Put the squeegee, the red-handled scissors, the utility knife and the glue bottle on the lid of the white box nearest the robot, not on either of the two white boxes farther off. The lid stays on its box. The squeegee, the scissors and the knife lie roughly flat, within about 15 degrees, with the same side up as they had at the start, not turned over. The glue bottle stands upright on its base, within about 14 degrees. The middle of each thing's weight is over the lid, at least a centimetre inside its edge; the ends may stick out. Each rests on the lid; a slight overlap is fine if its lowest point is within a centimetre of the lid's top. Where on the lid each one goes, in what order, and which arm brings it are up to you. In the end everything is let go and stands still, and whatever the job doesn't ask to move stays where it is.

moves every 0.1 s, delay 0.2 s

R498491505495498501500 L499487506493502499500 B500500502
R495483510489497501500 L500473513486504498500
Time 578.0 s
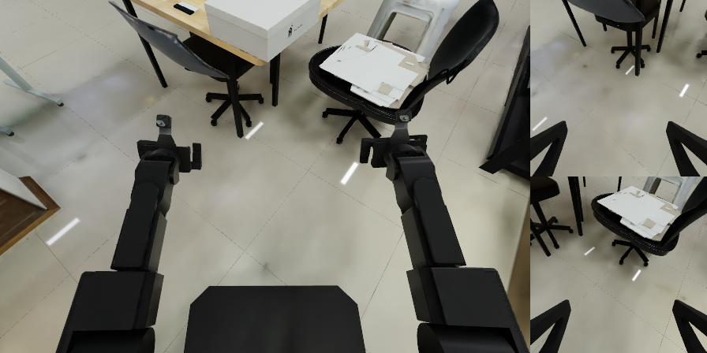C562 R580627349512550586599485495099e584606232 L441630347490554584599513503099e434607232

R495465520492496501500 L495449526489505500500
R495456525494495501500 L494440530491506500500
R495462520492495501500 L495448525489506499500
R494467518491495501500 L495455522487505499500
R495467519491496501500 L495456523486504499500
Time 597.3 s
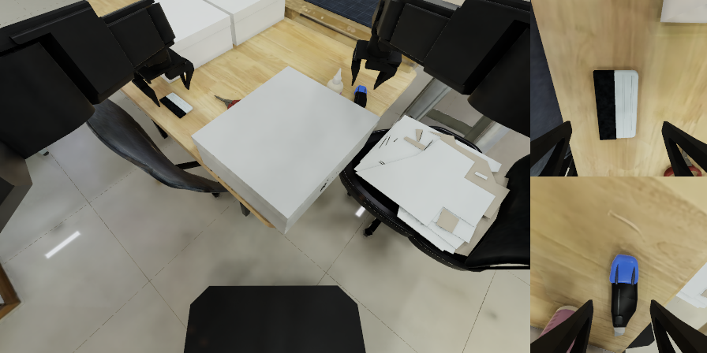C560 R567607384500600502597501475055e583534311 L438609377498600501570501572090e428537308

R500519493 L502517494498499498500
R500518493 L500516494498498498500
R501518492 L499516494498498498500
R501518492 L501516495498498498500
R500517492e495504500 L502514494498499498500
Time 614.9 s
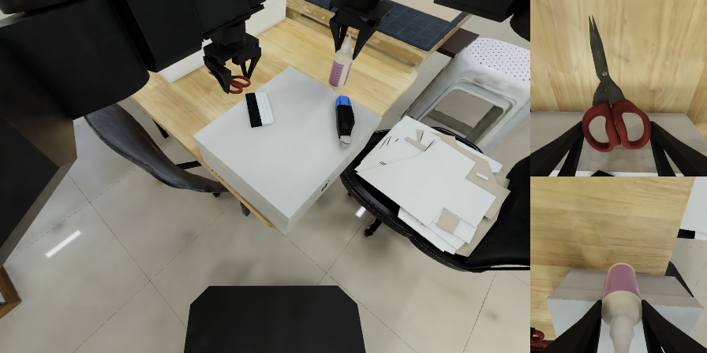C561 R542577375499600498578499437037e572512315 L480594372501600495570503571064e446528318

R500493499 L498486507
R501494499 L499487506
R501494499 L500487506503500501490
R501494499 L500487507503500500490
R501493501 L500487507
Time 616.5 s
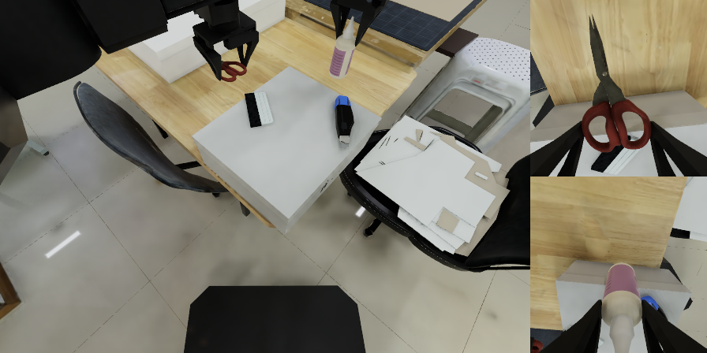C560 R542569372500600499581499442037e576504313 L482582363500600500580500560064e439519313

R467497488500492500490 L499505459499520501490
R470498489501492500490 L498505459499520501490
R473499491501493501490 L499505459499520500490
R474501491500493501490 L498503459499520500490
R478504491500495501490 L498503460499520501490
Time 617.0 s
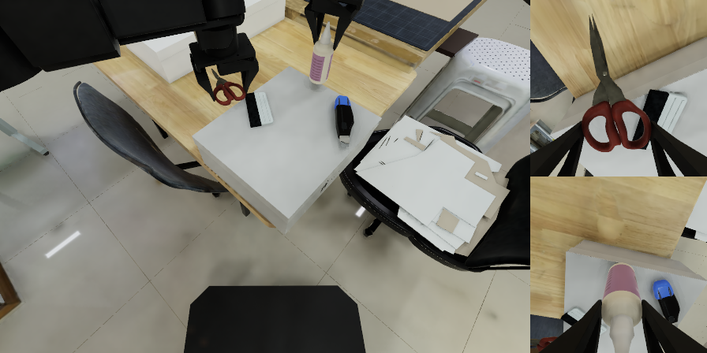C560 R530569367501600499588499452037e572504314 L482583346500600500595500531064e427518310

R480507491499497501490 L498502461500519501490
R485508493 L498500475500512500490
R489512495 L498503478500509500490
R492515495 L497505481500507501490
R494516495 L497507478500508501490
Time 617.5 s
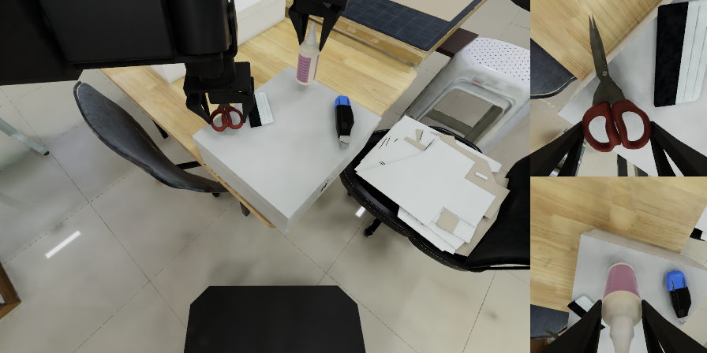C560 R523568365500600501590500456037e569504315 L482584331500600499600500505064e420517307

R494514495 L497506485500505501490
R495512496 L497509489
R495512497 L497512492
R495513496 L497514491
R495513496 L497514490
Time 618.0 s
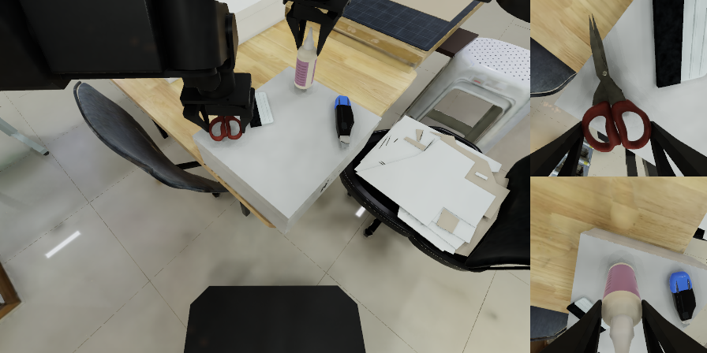C560 R522570365500600501590501456037e569506315 L482584325500600500600500497064e418517306

R495512497 L497511492
R495512497 L497511494
R495512497 L497513495
R495512496 L497512495
R496510497499499500540 L497509496499500500525e498501499
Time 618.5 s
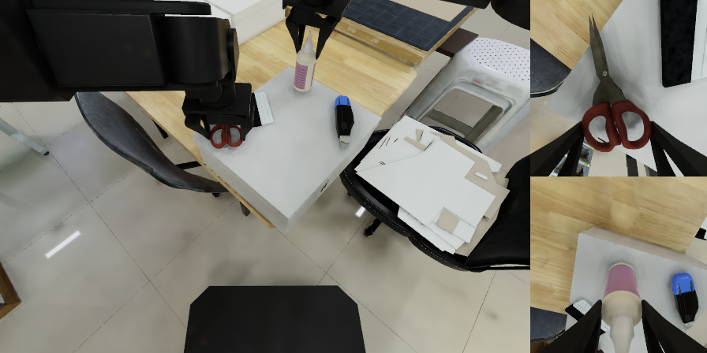C560 R522572365500600500590500456037e569507315 L482588324499600500600501497064e418520306

R496509497499499500540 L497506497499500500525e498499499
R496509497499499500528 L495504498499500501518
R496509497499499500508 L496502501
R497508498 L496502501
R498505499 L497502499
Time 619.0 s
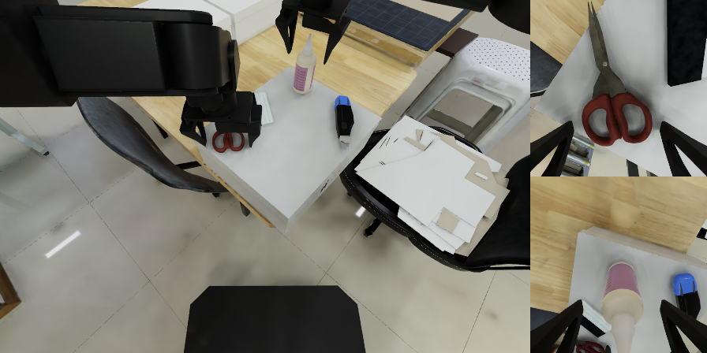C560 R522573364499600500590500456075e569508315 L482590322500600499600500496086e418521306

L499502499
L499502499
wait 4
R500490500 L499492500
R500481500 L499484500
R501464502 L496471501502500500500
R501448504 L494461501504501500500
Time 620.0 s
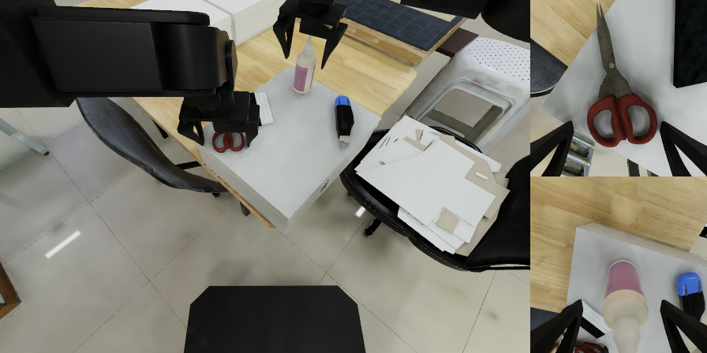C560 R521574363499600498590500457075e568507315 L481590322500600499600500497086e417520305

R504440504505500498500 L486457500506501499500
R508442502507500497500 L480457499507501499500
R518459500507499497500 L478464498506501499500
R526474499505499498500 L483471499505502499500
R531486499503501498500e524483491 L488479497503502499500
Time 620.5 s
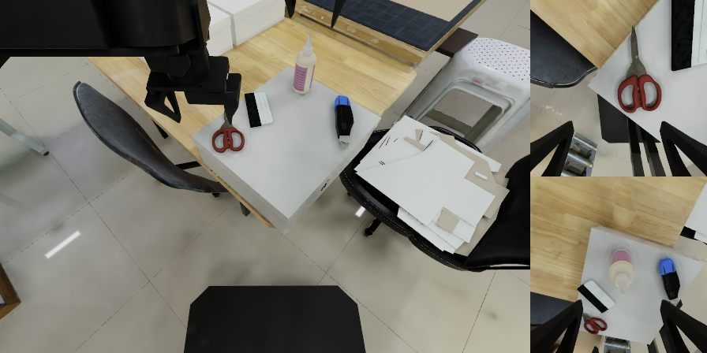C560 R522553364501600504591501458075e568493313 L473573323499600505600501498086e411508301

R524487500503501498500e516484492 L491485497503501500500
R516484500504500498500 L493488497
R514486500503500499500 L494490497502502500500
R515489500502500499500 L494490499
R515489501503500499500 L496491498
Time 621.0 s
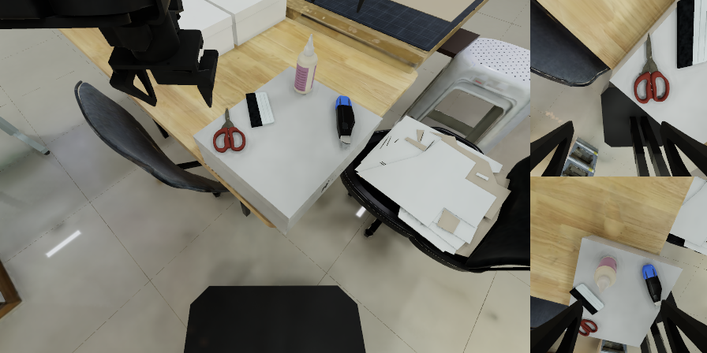C561 R528551365504600508589500455075e571489310 L463567326500599510600501496086e399502300

R512488500503500499500 L497492498
R511489500 L497492498502501500500
R511488501503500499500 L496492498
R512488501503500499500 L497492498
R510489501 L498494499
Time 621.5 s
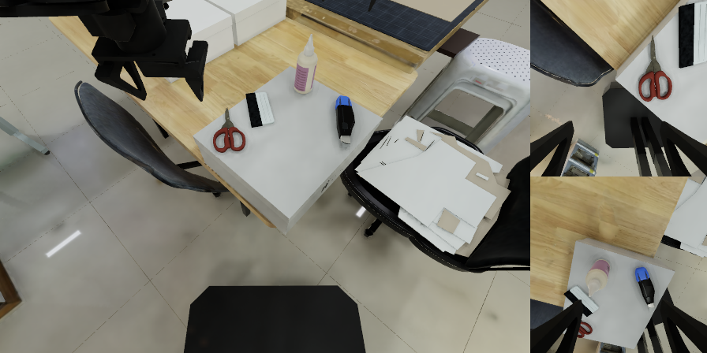C561 R532550365504599509589500455075e575489309 L461564326500599512600500496086e397500297

R507490501 L500497499
R505491501 L501498498
R504491501 L501497498
R504491501 L501497498
R504491501 L501497498
R504493501 L501498499
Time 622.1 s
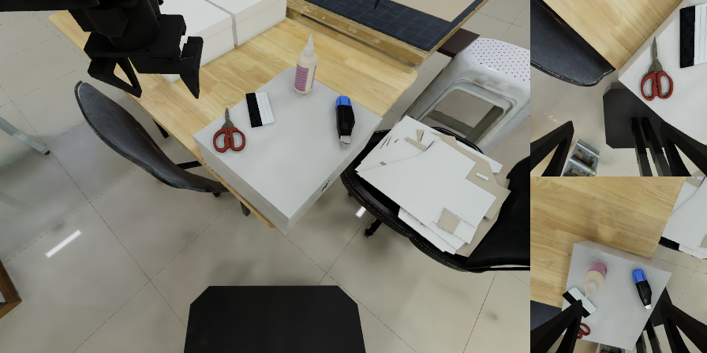C561 R534549365505599510590500455075e576488309 L460563326500599512600500496086e396499296

R503497500
hold
hold
hold
hold
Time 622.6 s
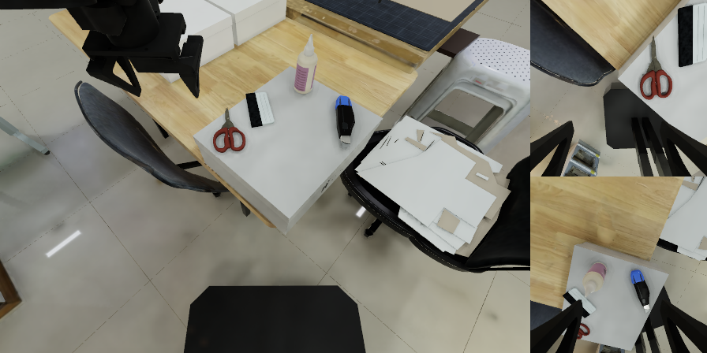C561 R535547365505599511590501455075e577487308 L460562326500599513600501495086e396498296

hold
hold
hold
hold
hold
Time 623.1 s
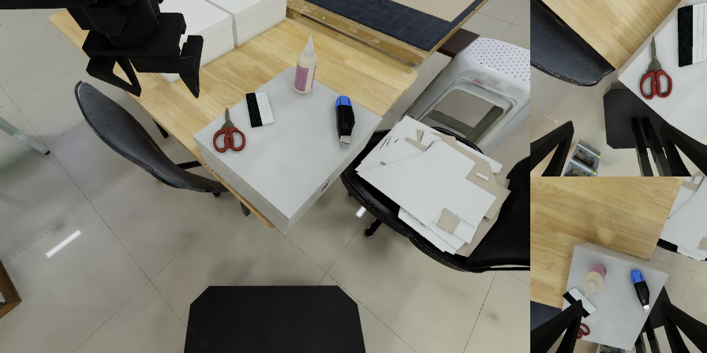C561 R535547365505599512590501455075e577487308 L460562326500599513600501495086e396498296

hold
hold
hold
hold
hold
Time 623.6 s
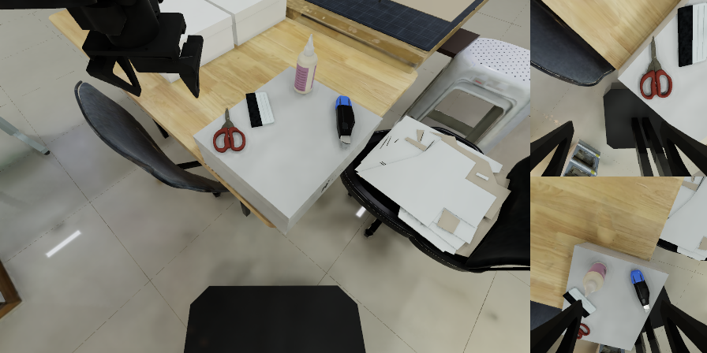C561 R535547365505599512590501455075e577487308 L460562326500599513600501495086e396498296

done
